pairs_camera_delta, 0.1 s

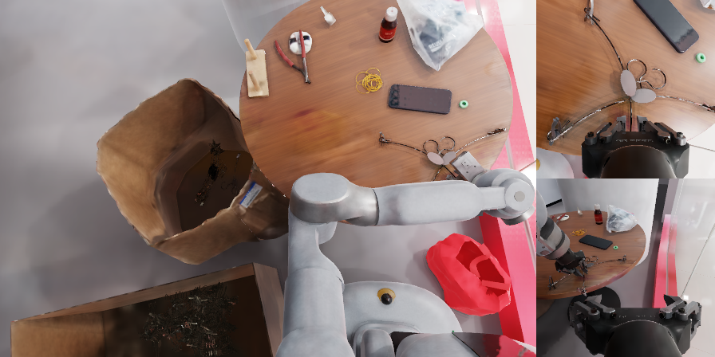R 680 97 755, -9 -58 81, 96 -28 -9, 102. L 493 -12 996, 16 -15 98, 73 -64 -22, 19. Camera 1040, -16 -27 -95

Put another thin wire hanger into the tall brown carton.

L: position x=-3 y=+1 z=+3 rotation rx=+0.0 ry=-0.4 rz=+0.1 grip=-19
